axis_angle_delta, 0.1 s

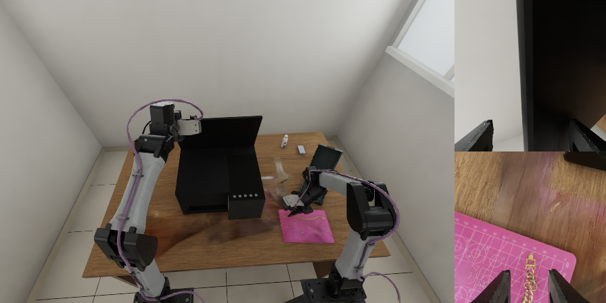R 291 -216 53, -15 56 -82, 96 28 1, 24. L 511 239 427, 92 0 -39, -39 0 -92, 49. Camera -80 76 898, 67 -3 -74, -6 -100 -1

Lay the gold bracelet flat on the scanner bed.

right position: -0.1 0.0 -0.2; rotation: -0.24 0.93 -0.29 0.9; gripper: 2.5
left position: 0.0 0.0 0.0; rotation: -0.62 0.76 0.19 0.1; gripper: 4.8
